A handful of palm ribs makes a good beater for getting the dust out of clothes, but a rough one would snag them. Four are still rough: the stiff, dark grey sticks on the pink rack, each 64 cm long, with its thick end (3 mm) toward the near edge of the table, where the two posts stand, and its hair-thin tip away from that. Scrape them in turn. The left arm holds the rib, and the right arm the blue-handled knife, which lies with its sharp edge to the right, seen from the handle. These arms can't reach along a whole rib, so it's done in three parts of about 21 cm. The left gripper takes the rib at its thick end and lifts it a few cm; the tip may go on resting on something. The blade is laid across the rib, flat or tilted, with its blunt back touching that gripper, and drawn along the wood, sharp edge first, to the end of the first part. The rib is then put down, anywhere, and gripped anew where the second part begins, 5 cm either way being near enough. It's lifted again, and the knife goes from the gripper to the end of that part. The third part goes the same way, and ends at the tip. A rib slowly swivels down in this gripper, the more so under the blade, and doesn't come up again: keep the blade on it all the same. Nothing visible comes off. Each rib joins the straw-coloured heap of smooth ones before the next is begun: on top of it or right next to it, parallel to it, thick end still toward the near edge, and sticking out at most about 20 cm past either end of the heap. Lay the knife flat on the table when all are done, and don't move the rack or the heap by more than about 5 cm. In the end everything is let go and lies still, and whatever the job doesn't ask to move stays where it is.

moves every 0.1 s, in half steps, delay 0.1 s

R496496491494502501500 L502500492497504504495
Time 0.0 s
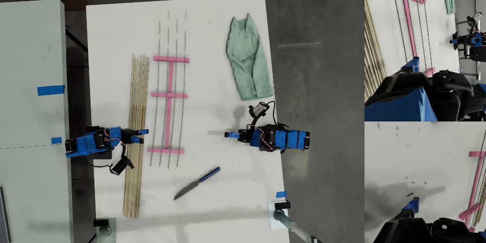C587 R552693245444583506583556496116 L475679247583553517445582516116

R489494482488504500500 L501498486496508507495
R484490468478506496495 L502498478495510513491
R482488458473508491495 L503500474492512517491
R479486451472510486491 L502504472491512523491
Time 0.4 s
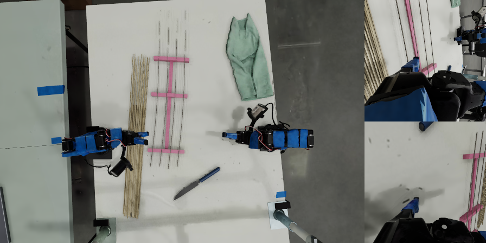C587 R549691242444583500582555487114 L475679244580559511440578517108

R478484449472514486491 L502504470491512525491
R476486446473516484491 L502504468491512527491
R476490448475518485491 L500508467490512529491
R476494448477520483491 L499510465490510529491
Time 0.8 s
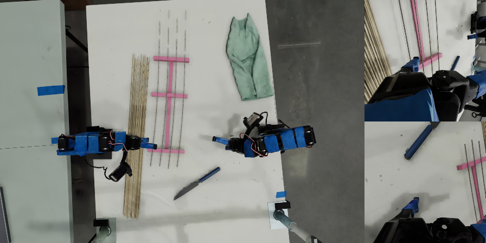C587 R544688232451587489584543467102 L476680238570571501430569516095

R476496448479522483491 L499510465492508529491
R478500449481524482491 L499512465492506531491
R482504449484524480491 L501512465494504531491
R482506449486526481491 L501516465496504532491
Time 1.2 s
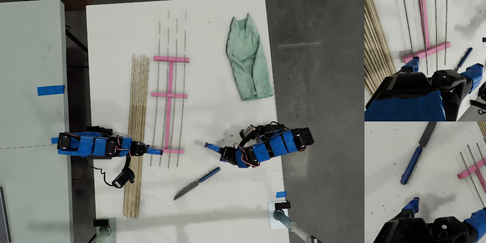C587 R538687222458589483580527446090 L476682232555583493418556515083

R479506451485528483491 L499518465496502532491
R482512449488528481491 L499518467498500530491
R483514454491526482491 L498518469500500529491
R492510470497516487491 L498512479500500518491
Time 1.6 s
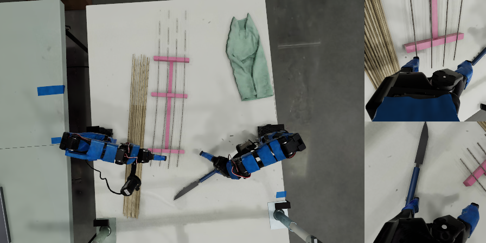C587 R533687212464591480569512429079 L477686225537592490409538513071

R495510474496514489491 L499510484501500515491
R495512474496516489491 L499510484501498515491
R495512474498512489491 L499510484503500515491
R496510479498510491491 L498508489502500513491
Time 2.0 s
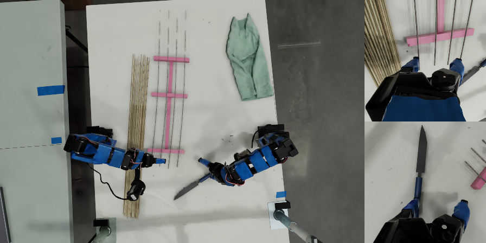C587 R530689207468592480562505421067 L477688221528596491405528512059

R501508486499508494491 L500504492501500506491
R502508488500506492491 L500504492501498506491
R501508486500508492491 L500506490502498509491
R499508484500508492491 L498508489504500511491
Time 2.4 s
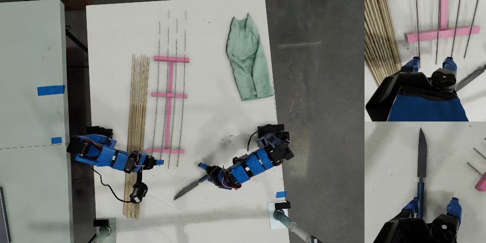C587 R529690205469593480557502418055 L477689220523597492403523510047

R501508484499508494491 L498508489504500511491
R501508486499506494491 L500506492502500509491
R504506493501502494494 L499502496501500504491
R507504497 L498500500500500502491
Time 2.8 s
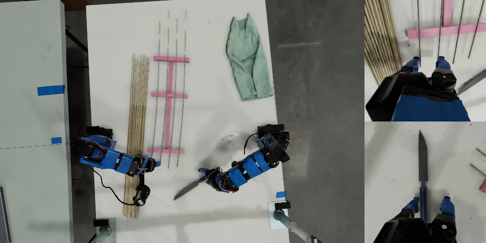C587 R528691202471594480554499416044 L477691218517598494402518510035

R507504497 L500500500500500500491
R507504497 L500500500500500500491
R507504497 L500498500500500500491
R504502499 L500498500500500500494
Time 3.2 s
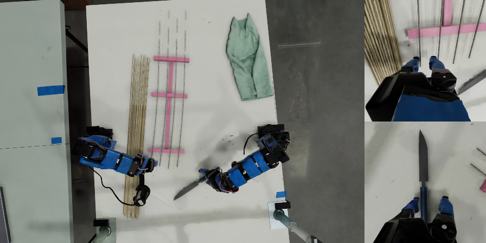C587 R528691202471594481554499416042 L477691218517598494402518510022

hold
hold
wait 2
R502512500
R504524501500496500500
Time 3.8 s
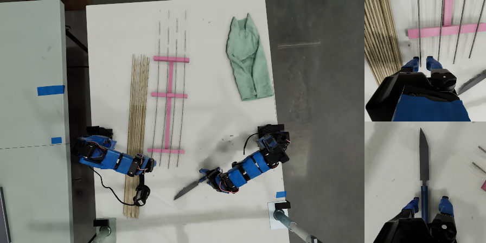C587 R528691202472594481553499415042 L476691218517598494402517510018

R504532501
R504530501
R502518500
R502516500
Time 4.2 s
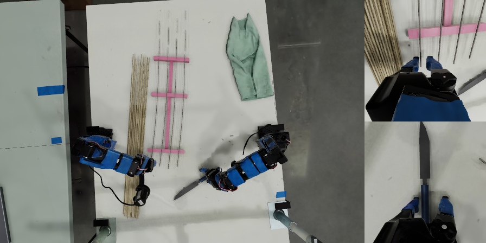C587 R529696202473594482554499416042 L476691218517598494402517510018

R500518500
R500516500
R495506505500500502477
R492500511500500502477
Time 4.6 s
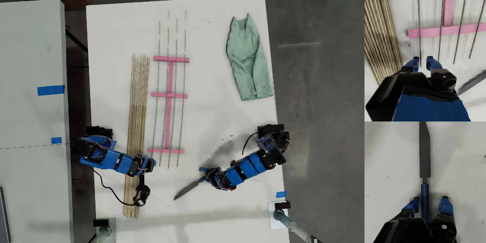C587 R529699202473595482554499416039 L476691218517598494402517510018

R492500511500500502484
R492500509500500502477
R491498513500502502479
R494500509500500502486
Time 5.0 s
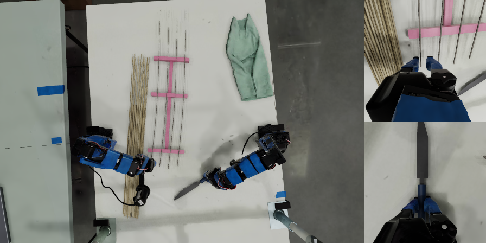C587 R529699203473595482554499416014 L476691218517598494402517510018

R495500505500500502486
R495498505500500502486
R497500505
R495500505
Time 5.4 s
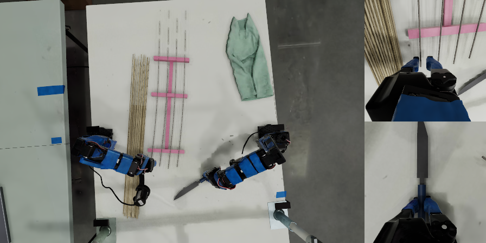C587 R529699203473595482555500416014 L476691218517598494402517510018

R495498503
R497500504
hold
hold
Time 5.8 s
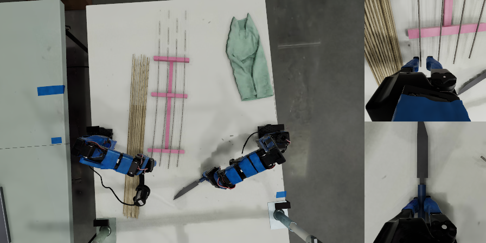C587 R528699203473594482555500416014 L476691218517598494402517510018

hold
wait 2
R500484500500502500490 L502506492
R500468502498504500490 L501512484
R504458511498512498490 L499516484
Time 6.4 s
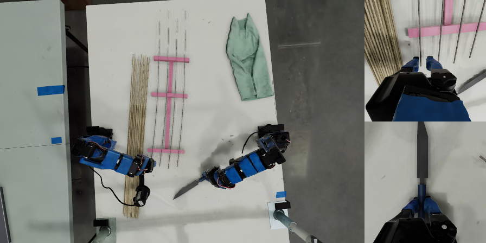C587 R529699204473595483554500416014 L476691217516599494402516510018

R505452517496516499490 L497520485500500500500
R505456524494524501490 L498522491
R506464530494528501490 L497522495
R508472532494528499490 L502514500502500502495
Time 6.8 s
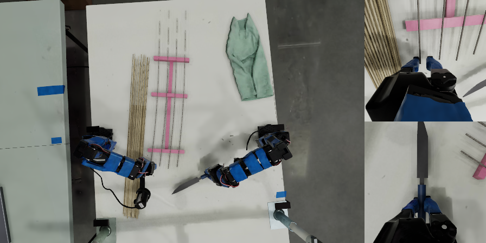C587 R530691208473595484544497410014 L476694214517598493402517510018

R508474532494530499490 L507506504502500502495
R506476532494530499490 L509502504502498500492
R503476533494532501490 L512502502500498500494
R503476533494532501490 L510502502500500500494
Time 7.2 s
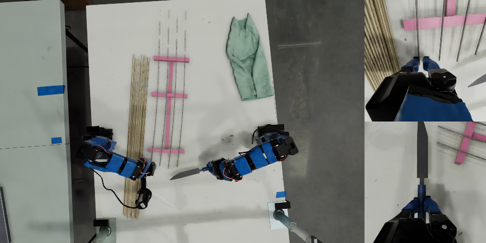C587 R531687215471595486524493403014 L477695214516598493402517510011

R502474531494530501490 L505502503500500500495
R496472530494530501490 L501502504500498500495
R492470529493532503490 L501502504
R484472527493532503490 L507480507500502498500
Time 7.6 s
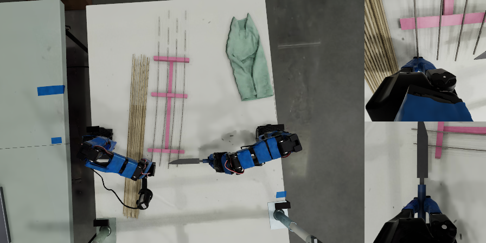C587 R531684223470595489502489401014 L478695213516598493402517510002

R479472524493530503490 L512458511501504496500
R469476522494530501490 L532454521502514490500
R465478521494530499490 L550460535505524487506
R460478518494530501490 L556468544507524487500
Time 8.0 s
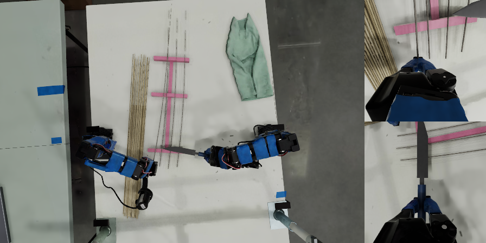C587 R526679228466594492481485403014 L482689216519598493404520520002

R458480514494526501490 L552476543508522489500
R472488509496518501490 L535488530506512493500
R474488507496516501490 L526490524505508495500
R472486509496516499490 L526490524507512495500
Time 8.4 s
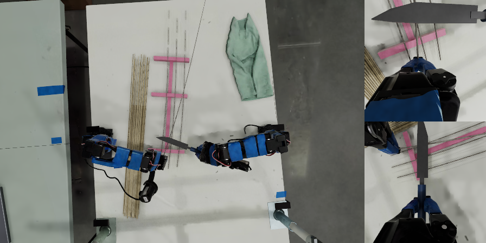C587 R519676231465594494465481408014 L491684222526596494410526534002

R478488506498512502490 L520492520505508497500
R489492494500496500490 L508504512
R493494484504482499490 L503508505
R496496479502488500490 L502506502
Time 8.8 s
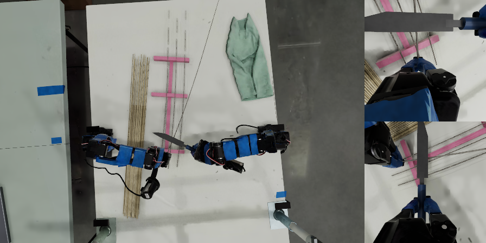C587 R515675232465594495461481410014 L494683225527596495412527539002

R500504480 L501504504
R502504478498498502490 L501502504
R500502480 L501502504
R502502480497500504490 L500504502
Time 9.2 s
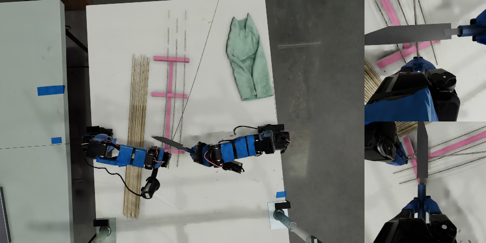C587 R515677230468595494464482408014 L494683225527596495412526539002

R500498480497500505490 L501502504
R501496484
R498492487
R500492492
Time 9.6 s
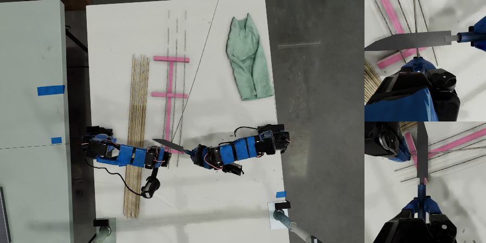C587 R515678228468594494464482409014 L494683225527596496412526539002

R500490492
R500492492
R500490492
R499492494
R498494498
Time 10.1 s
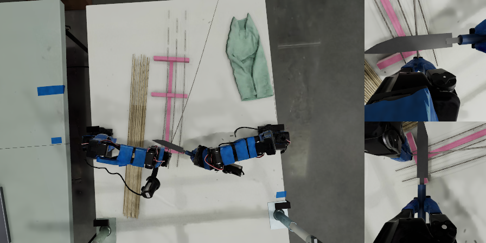C587 R515678227467594493464481409014 L494683225527596496412526539002

R498496500
hold
hold
hold
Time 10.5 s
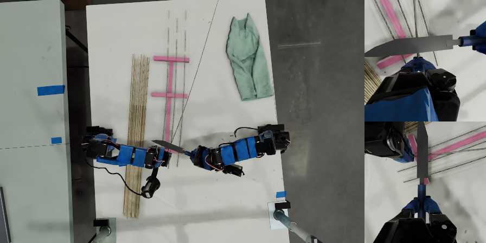C587 R514677227466594493465480409014 L494683225527596496412526539002

R499512494498500500490
R496524489498502502490
R497530487
R498526491498500502490
R502514482
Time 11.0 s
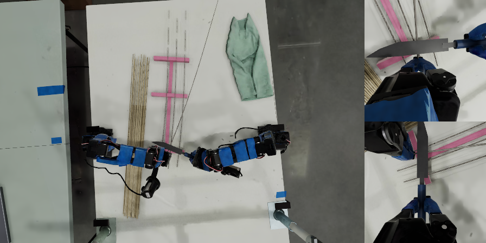C587 R514681225465593492464478409014 L494683225527596496412526539002

R506508473496500501490
R505508476
R502508488498500500490
R509504514502500498490
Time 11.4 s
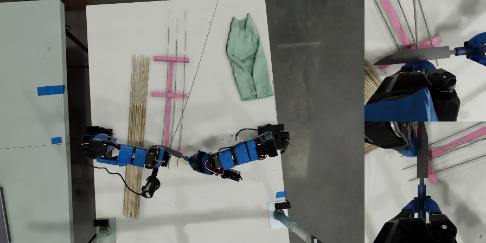C587 R514682222463592490463475410014 L494684225526596496412526539002

R519500538507498497490
R524500562509502496490
R524498572509506496490
R517500548505506497490
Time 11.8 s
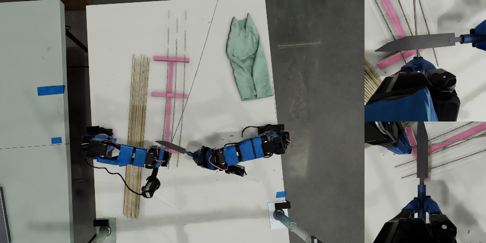C587 R519681230465593493463480409015 L494684225526596496411526539002

R517502546505506497490
R523502560507504495490
R515502548505504497490
R517506548505506497490
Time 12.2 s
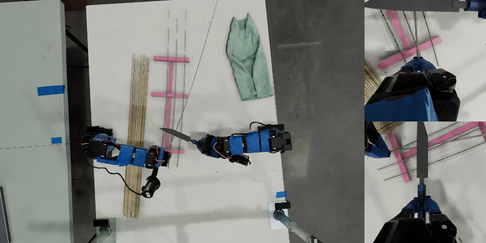C587 R521681238465594497461483410015 L494684225526597496411525539002

R524506562507504495490
R517504548505506497490
R517506546505506497490
R523506560507506495490
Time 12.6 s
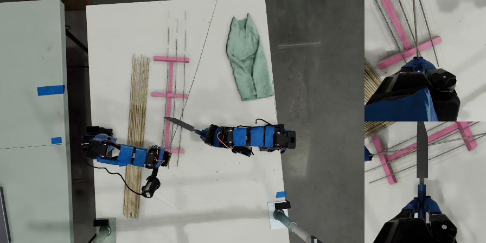C587 R525681247467594502459487410015 L494684225526597496411525539002

R517506546505506497490
R518508544505504497490
R522508562507504495490
R519506547505506497490
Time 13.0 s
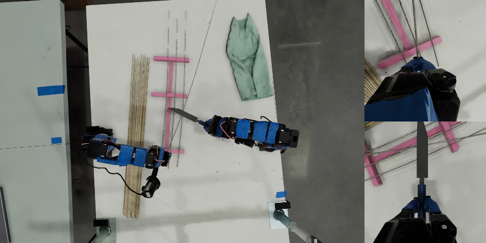C587 R528682257469595507456492410015 L494684225526597496411525539002

R522506543505506497490
R527508559507506495490
R519508545505506495490
R514486531
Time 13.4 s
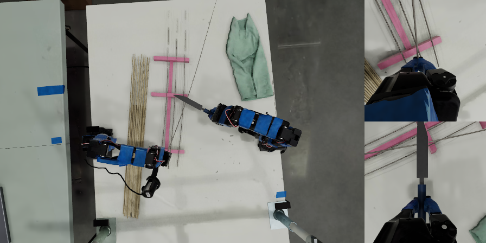C587 R532682266471595512453496412015 L494684225526597496411525539002

R514466533503502495490
R510466500501498496490 L485492493498492502500
R504478460496492497490 L471484484495488505500
R504486452496490497490 L455476479494478509500
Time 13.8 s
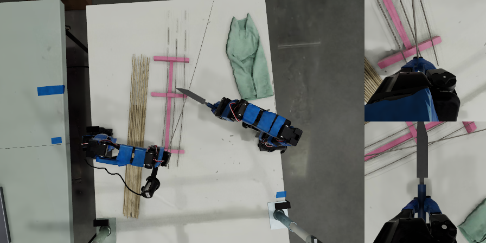C587 R534677269472595513453498412015 L493683225526596496410526536002

R504492460496490499490 L444474474493476513500
R502498478 L441480470493474515500
R504502493 L442486466495474515500
R504504499 L459518459500486518500
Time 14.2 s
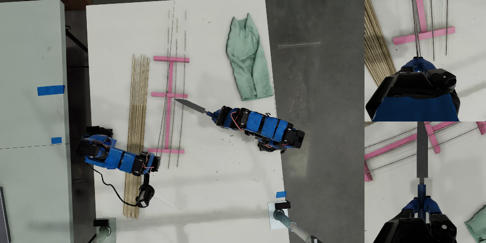C587 R534675262470595510459497409015 L483678220519598495403519516002

R504504499 L479546455505496517500
R504504499 L483552464507500518500
R504502499 L489556465507502516500
L493560462507502514500
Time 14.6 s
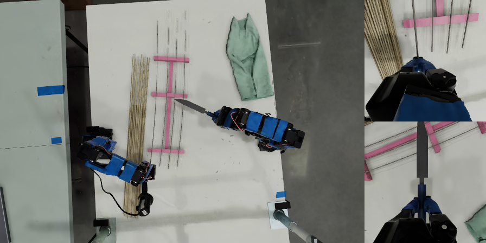C587 R534675262471595510459497409015 L478685213509600497401509512002

L493544472506502511500
L495532483503502505500
L497534487
L491524492502500502514
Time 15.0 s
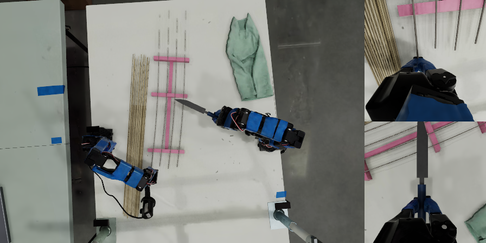C587 R534675262471595510459497409015 L478694208504600499401504514002

L489508496502500502511
L496482511502498502508
L500464522
L501468547500496500500
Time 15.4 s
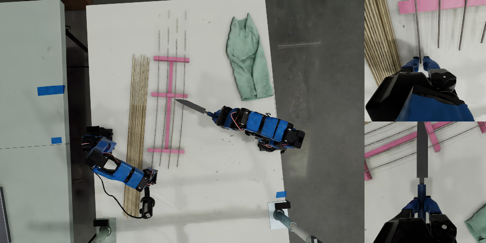C587 R534675262471595510459497409015 L477694209502600501401502514013

L505480566500494500500
L501490566502494502500
L503494566500494500500
L504498572
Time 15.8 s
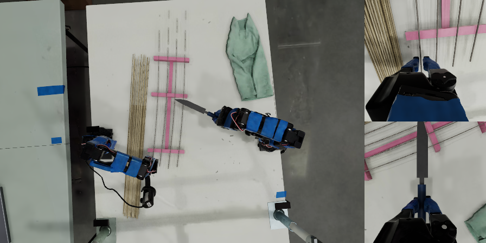C587 R534675262471595510459497409015 L478690220503600500401503513013

L506500579500492500500
L503500547500494500500
L503502547500492500500
L504502562
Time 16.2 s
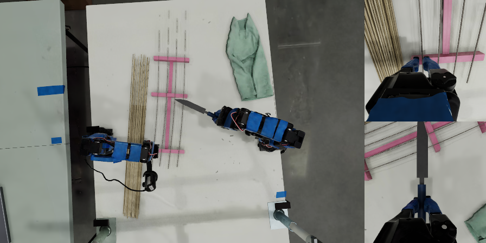C587 R534675262471595510459497409015 L479690232502600501401502511013

L505502577500492500500
L502502549500494500500
L503502547500494500505
L503502556500496502505
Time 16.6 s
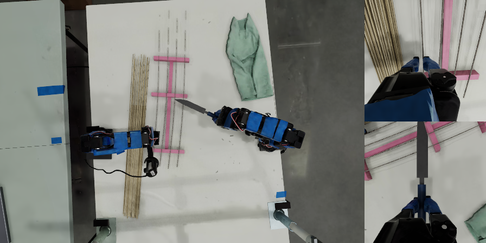C587 R534675262471595510459497409015 L479690244502600500401502510014

L502502560500494502500
L500502549
L496502528
L498502522
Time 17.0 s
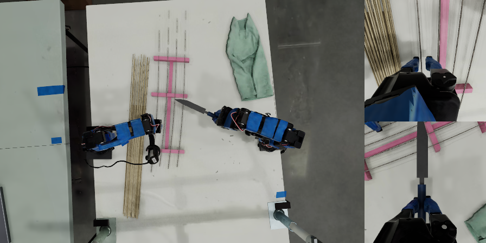C587 R534675262471595510459497409015 L481690254504600501400504508017

L498502522499498504500
L497504524
L498502520
L497502516
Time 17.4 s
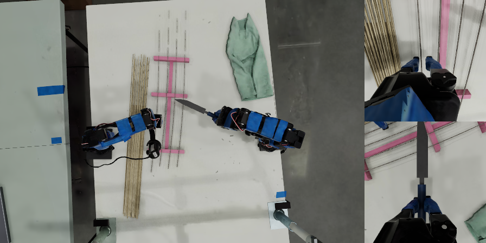C587 R534675262471595510459497409015 L481691258504600501400504508017

L497502514
L497502514499498504500
L497502516
L496502509
